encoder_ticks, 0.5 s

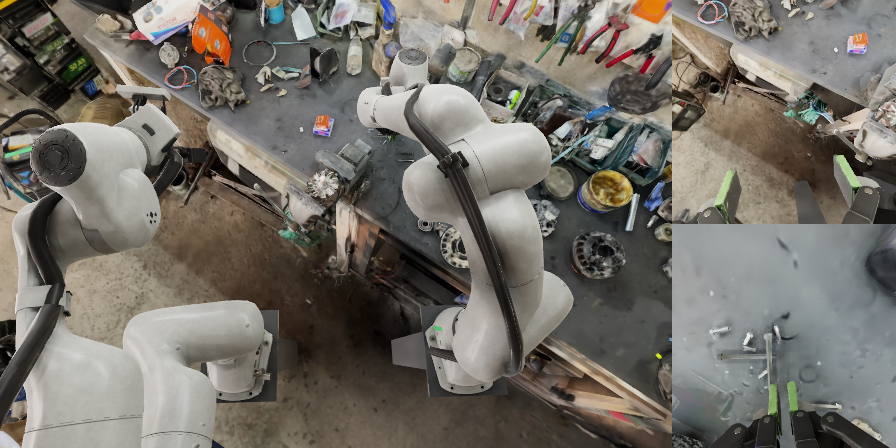R joints 36 35 -24 -109 21 140 -6, 610 -163 44, 0 0 -100, 11 -99 0, 10. L joints 5 -63 5 -160 0 127 11, 354 354 401, 50 -1 -87, -2 -100 0, 87. Camera -45 32 1088, 33 0 -94, -3 -100 -1
2460,2445,1773,805,2292,3641,1985,10,2105,1334,2106,226,2046,3493,2172,87

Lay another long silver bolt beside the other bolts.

2459,2471,1774,853,2292,3615,2019,10,2105,1334,2106,226,2046,3493,2172,87
